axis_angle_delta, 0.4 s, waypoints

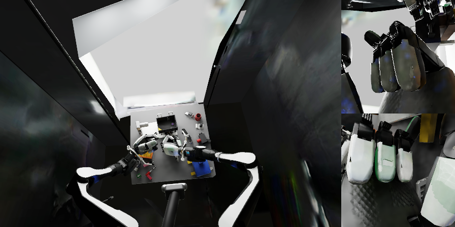R 463 23 12, 39 10 -91, 12 -99 -6, 29, tips 47 96 70, 52 45 76, 23 78 2, 36 76 -13, 48 75 -28. L 403 94 176, 32 -50 81, 77 -37 -53, 19, tips 30 -99 64, 34 -57 69, 9 -85 -1, 27 -83 -16, 40 -82 -29. Camera 74 8 1189, 43 0 -90, -4 -100 -2

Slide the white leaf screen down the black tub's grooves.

right position: -1.4 -0.4 3.2; rotation: 0.26 -0.86 0.43 0.8; gripper: 3.5; thumb: 0.0 0.0 0.0; index: 0.0 0.0 0.0
left gripper: 2.4; thumb: 0.0 0.0 0.0; index: 0.0 0.0 0.0
